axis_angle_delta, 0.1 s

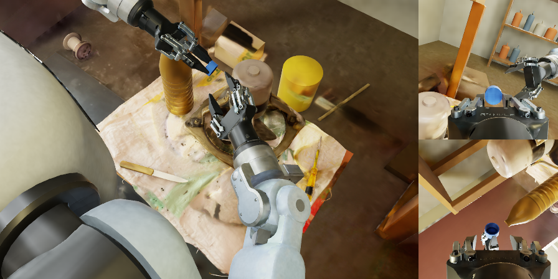R 413 2 336, 54 83 -12, -53 23 -82, 59. L 442 56 332, 8 -94 -33, -93 -18 31, 30. Camera 10 -300 959, 40 33 -86, 63 -77 0

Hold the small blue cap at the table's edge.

right position: 0.7 1.1 -0.1; gripper: 5.3
left position: 0.0 0.0 0.0; rotation: 0.22 0.10 0.97 0.1; gripper: 2.3
